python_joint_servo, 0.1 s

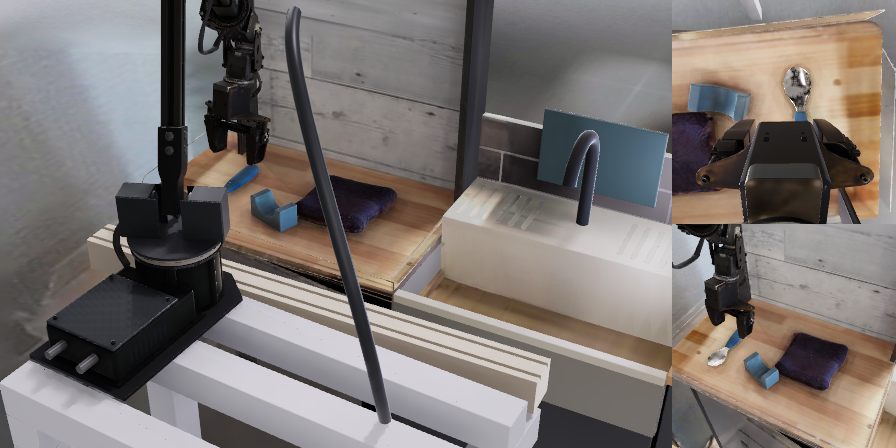R joints 25 22 18 8 62 -160, 281 136 75, -16 0 -99, 3 100 0, 50. Camera -679 -615 708, 72 45 -53, 53 -85 0
arm.servo_j([0.435, 0.378, 0.306, 0.134, 1.074, -2.785])
arm.gripper.move(0.050)

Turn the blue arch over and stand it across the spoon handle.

arm.servo_j([0.440, 0.325, 0.390, 0.118, 0.944, -2.631])
arm.gripper.move(0.051)
